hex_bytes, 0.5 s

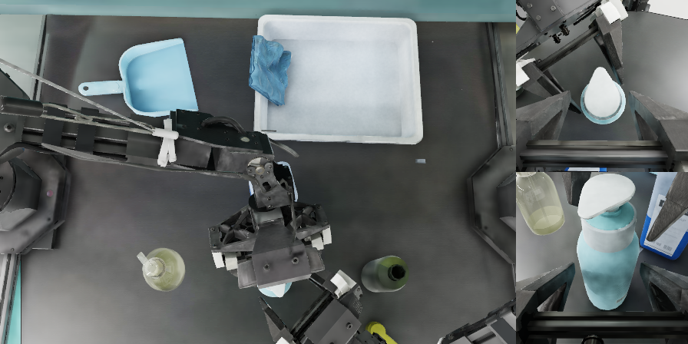R 28 720 16, -67 41 62, 69 1 73, 64. L 20 656 28, 13 79 -60, -98 0 -21, 57. Camera 803, -1 97 26, 100 1 0

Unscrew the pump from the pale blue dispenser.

8027FE8628008008000018047FC8588008008001BF
